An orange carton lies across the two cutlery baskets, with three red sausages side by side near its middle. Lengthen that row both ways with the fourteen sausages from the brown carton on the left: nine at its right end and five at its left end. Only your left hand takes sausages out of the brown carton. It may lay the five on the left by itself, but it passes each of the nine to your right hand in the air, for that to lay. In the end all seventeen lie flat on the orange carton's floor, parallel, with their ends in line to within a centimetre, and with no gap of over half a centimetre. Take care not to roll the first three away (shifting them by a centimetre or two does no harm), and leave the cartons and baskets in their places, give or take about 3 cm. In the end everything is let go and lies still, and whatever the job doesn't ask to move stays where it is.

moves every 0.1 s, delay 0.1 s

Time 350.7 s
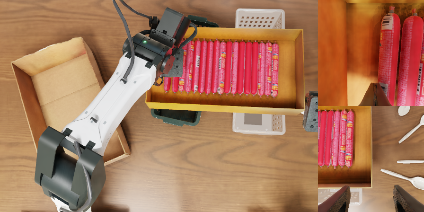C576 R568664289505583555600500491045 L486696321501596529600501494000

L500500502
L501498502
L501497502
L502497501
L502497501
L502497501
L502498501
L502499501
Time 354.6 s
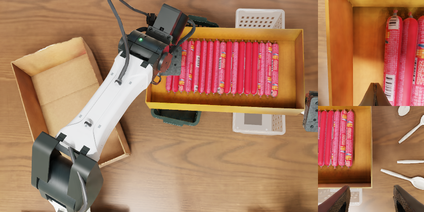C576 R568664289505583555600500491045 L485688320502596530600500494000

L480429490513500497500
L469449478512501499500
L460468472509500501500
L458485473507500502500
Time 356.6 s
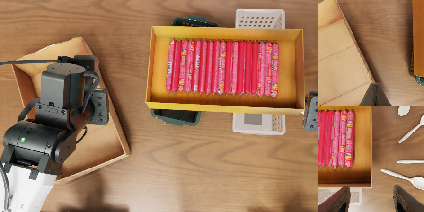C576 R568664289505583555600500491045 L451664294504584554600499494000

L491500491
L494500494
L496501495
L497502495
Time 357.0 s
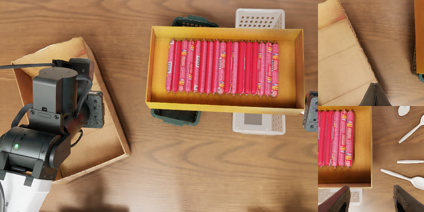C576 R568664289505583555600500491045 L449664293504584554600499494000

L496501495
L496501495
L497500497
L499500498
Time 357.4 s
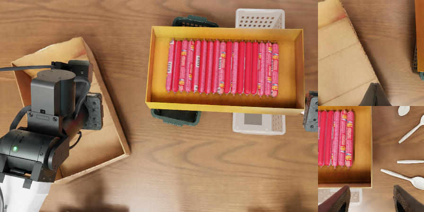C576 R568664289505583555600500491045 L448664292504584554600499493000

hold
hold
hold
L500500500501500500540
L500500501501500500540
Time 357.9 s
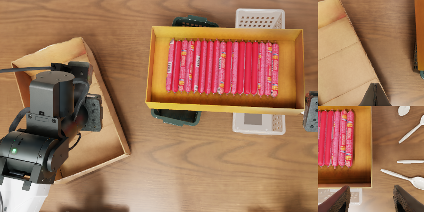C576 R568664289505583555600500491045 L448664291505584554600500492009

L500500501501500500528
L500500501500500500506
hold
hold
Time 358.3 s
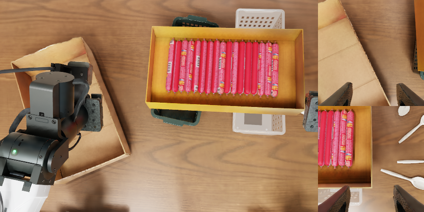C576 R568664289505583555600500491045 L448664291505583555600499492045

hold
hold
hold
hold
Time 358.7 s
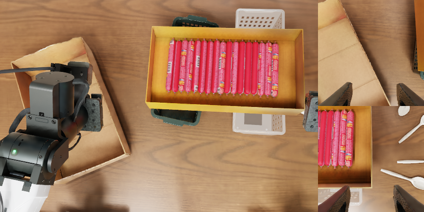C576 R568664289505583555600500491045 L448664291505583555600499492045

hold
hold
hold
hold
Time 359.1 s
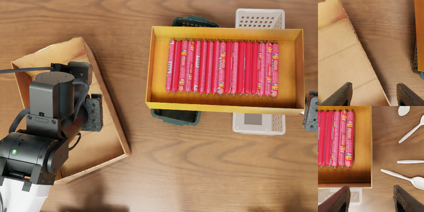C576 R568664289505583555600500491045 L448664291505583555600499492045

hold
hold
hold
hold
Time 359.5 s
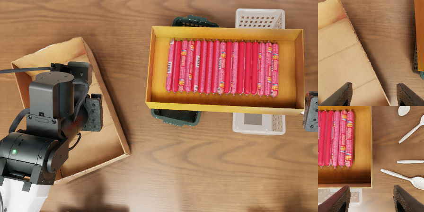C576 R568664289505583555600500491045 L448664291505583555600499492045

done
